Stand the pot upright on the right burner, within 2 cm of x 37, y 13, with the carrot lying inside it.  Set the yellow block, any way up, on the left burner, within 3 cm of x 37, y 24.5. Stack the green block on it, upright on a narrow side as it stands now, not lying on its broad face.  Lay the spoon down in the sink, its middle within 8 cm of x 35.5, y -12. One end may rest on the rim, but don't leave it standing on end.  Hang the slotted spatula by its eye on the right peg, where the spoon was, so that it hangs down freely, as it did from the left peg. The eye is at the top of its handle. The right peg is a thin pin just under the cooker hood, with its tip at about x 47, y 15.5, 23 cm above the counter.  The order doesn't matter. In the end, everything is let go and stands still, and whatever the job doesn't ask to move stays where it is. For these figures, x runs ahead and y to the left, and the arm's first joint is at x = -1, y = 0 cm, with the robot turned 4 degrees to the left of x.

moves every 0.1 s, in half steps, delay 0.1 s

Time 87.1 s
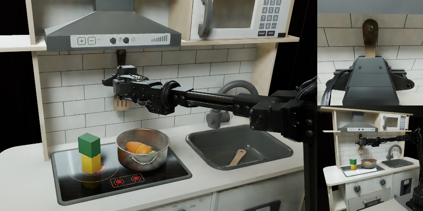C523 R480558426470517594405501470016

hold
R500504504
R501506508
R501506506
R502502504
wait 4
R500502502
R500502504
R501500506
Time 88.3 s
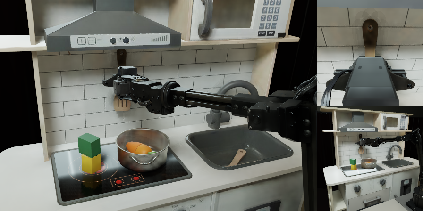C523 R480559427470517594405501470016

R501502506
R501504506
R501502508
R501500506
R501502506
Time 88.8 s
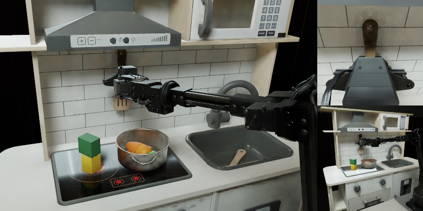C523 R480559428470517594405501470016

R499502508
R497502510
R495502510
R495504510
R499502506
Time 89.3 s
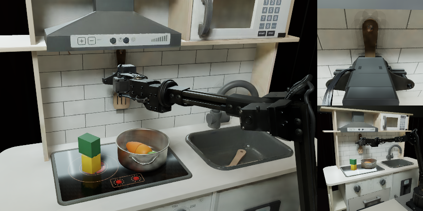C523 R479559430470517594405500470016

hold
hold
hold
R500500500500500500522
R502500500500500500522
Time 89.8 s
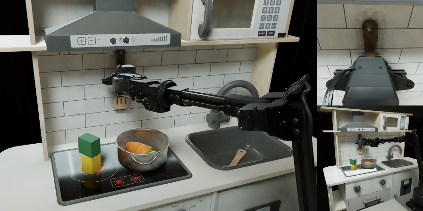C523 R479559431470517594405500470019

R500500500500500500516
hold
hold
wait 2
R502500474
R504500448
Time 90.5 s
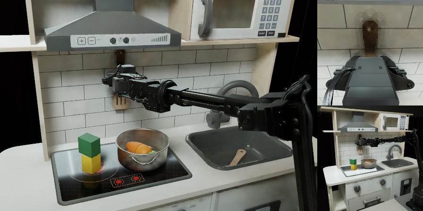C523 R479560430470518594405500470037

R507496437
R509476441
R510476451
R507482463
R505484469
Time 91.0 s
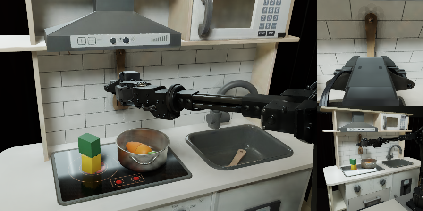C523 R482560421470520593405500469037

R504486472
R504486476
R504486478
R504488478
R504490478
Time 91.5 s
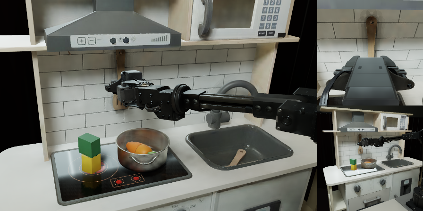C523 R483558416470519593405500469037

R502492478
R501492484
R499494490
R501496494
R501496494
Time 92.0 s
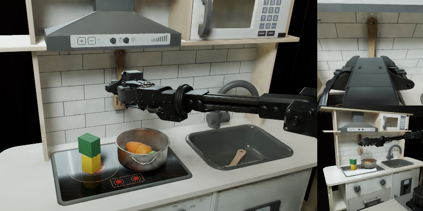C523 R483558414470519593405501469037

R499496492
R499496494
R501494494
R499494492
R499496494
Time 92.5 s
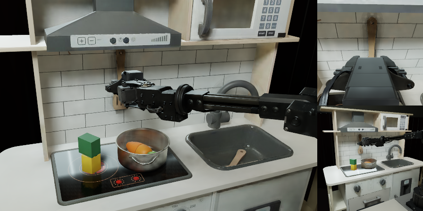C523 R484558414470519593405501469037

R499496494
R501496494
R501496494
R499496494
R499496494
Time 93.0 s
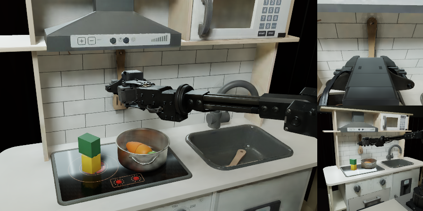C523 R484558414470519593405501469037

R499496494
R499494492
R499496494
R499496494
R499496494
R501496494
R499496494
R499496494
R499496494
R499496494
R499496494
R501496494
R499496494
R499496494
R499496494
R501496494
R499496494
R499498494
R499496494
R499496494
R499496494
done
